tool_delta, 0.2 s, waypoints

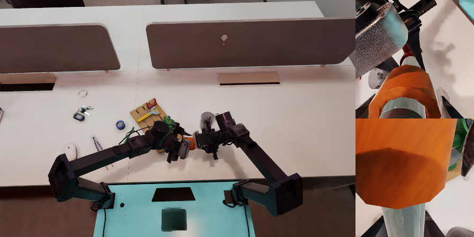R 92 852 334, -63 77 7, -16 -22 96, 35. L 33 806 318, 79 57 20, -23 58 -78, 69. Camera 968, -1 88 48, 100 1 0

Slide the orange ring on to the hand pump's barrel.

R490501499499494503465 L497503500498498498503
